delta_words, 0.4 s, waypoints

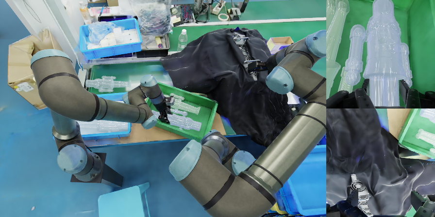R 443 605 527, -1 89 45, -100 -3 3, 88. L 55 971 458, 39 88 -27, -28 -16 -95, 54. Camera 1011, 2 88 48, 100 -2 0

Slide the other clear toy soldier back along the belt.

L left 12 up 24 away 7 open 7
